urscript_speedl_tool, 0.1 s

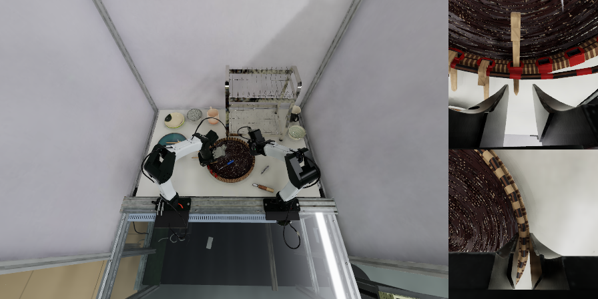R 171 933 516, -10 85 52, 98 -1 21, 14. L -144 918 436, 9 100 1, 24 -1 -97, 34. Camera 979, -2 87 50, 100 2 0

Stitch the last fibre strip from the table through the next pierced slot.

speedl(in_tool([0.000, 0.000, 0.000, 0.00, 0.00, 0.00]), a=5) # right
rq_move(255) # right
speedl(in_tool([0.000, 0.000, 0.000, 0.00, 0.00, 0.00]), a=5) # left
rq_move(158) # left
